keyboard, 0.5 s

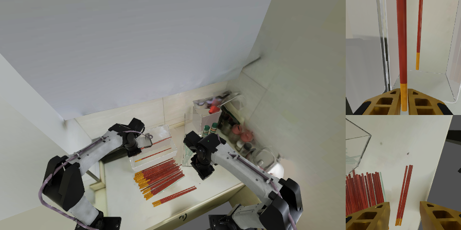R 120 675 252, 0 100 -1, 51 -1 -86, 29. L -216 719 387, -3 98 20, 39 20 -90, 5. Camera 840, -1 74 67, 100 1 0

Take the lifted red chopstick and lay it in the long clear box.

L> f57 x5
